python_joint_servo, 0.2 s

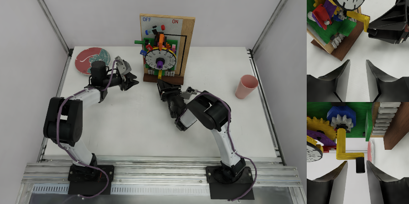R joints 40 130 49 82 28 89, 426 -3 109, 98 22 1, 1 0 -100, 37. L joints -8 99 54 24 53 24, 417 123 156, 43 -88 -22, -90 -41 -13, 30. Camera -169 18 962, 49 2 -87, 1 -100 -1
right.servo_j([0.706, 2.265, 0.852, 1.423, 0.497, 1.555])
right.gripper.move(0.037)
left.servo_j([-0.146, 1.721, 0.934, 0.417, 0.929, 0.427])
left.gripper.move(0.030)

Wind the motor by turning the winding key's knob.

right.servo_j([0.705, 2.264, 0.850, 1.418, 0.493, 1.559])
right.gripper.move(0.038)
